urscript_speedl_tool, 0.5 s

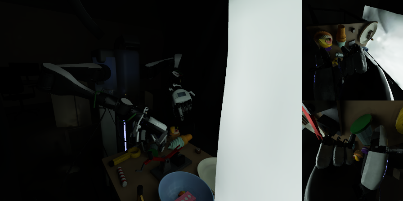R 14 376 571, 3 91 42, -100 -1 9, 52, tips 48 110 64, 49 34 70, 27 74 -2, 39 71 -18, 48 69 -36. L 158 280 723, -30 95 -8, 26 0 -97, 36, tips 32 -110 65, 36 -40 73, 25 -74 9, 40 -72 -4, 57 -69 -15. Camera 411, 0 25 97, 100 0 0

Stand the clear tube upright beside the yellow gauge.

speedl(in_tool([-0.019, -0.004, -0.003, 0.01, 0.66, 0.00]), a=5) # right
rq_move(100) # right
set_thumb([0.000, 0.000, 0.000]) # right
set_index([0.000, 0.000, 0.000]) # right
set_middle([0.000, 0.000, 0.000]) # right
set_ring([0.000, 0.000, 0.000]) # right
set_little([0.000, 0.000, 0.000]) # right
speedl(in_tool([0.000, 0.000, 0.000, 0.00, 0.00, 0.00]), a=5) # left
rq_move(148) # left
set_thumb([0.000, 0.000, 0.000]) # left
set_index([0.000, 0.000, 0.000]) # left
set_middle([0.000, 0.000, 0.000]) # left
set_ring([0.000, 0.000, 0.000]) # left
set_little([0.000, 0.000, 0.000]) # left
